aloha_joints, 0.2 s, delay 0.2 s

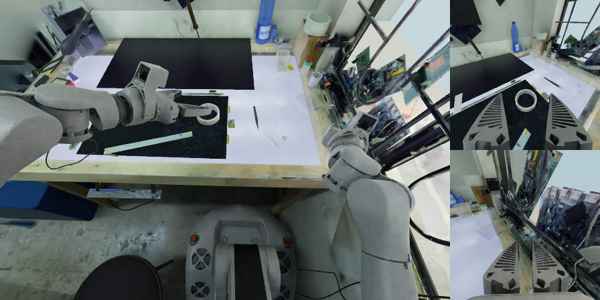R joints -71 8 -2 -111 16 -46 -45, 621 -316 38, 72 -44 -54, -53 -85 -1, 35. L joints 53 56 17 -109 -52 47 -14, 648 194 126, 67 -46 -59, -57 -82 0, 119. Camera 233 75 551, 49 2 -87, 4 -100 -1
[0.925, 0.978, 0.302, -1.897, -0.903, 0.825, -0.238, 0.99, -1.244, 0.140, -0.035, -1.941, 0.272, -0.799, -0.780, 0.29]

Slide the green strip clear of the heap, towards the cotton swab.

[0.925, 0.978, 0.302, -1.897, -0.903, 0.825, -0.238, 1.00, -1.254, 0.081, -0.023, -1.942, 0.291, -0.813, -0.706, 0.25]
